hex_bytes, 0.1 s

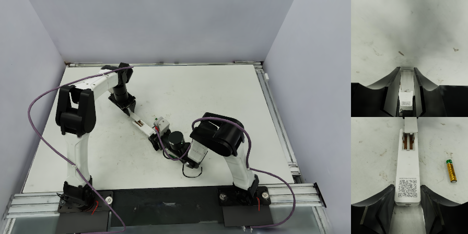R -96 850 463, -72 23 65, 67 0 74, 36. L -217 826 578, -7 99 8, 66 -1 75, 22. Camera 867, 0 83 55, 100 -1 0

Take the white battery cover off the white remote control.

800800800800800800FFF7E877A7DB800800800DCA
